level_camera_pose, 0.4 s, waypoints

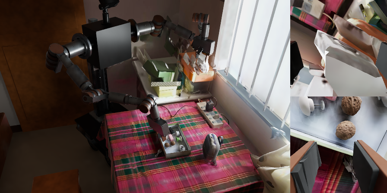R 100 1044 1092, 25 97 -3, 56 -17 -81, 33. L 400 773 1608, 2 100 1, -69 0 72, 72. Camera 1117, 0 56 83, 100 0 0
R525761523525597497556483419033 L600693652502600501431500572072

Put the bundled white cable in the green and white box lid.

R516762509522597488579475444031
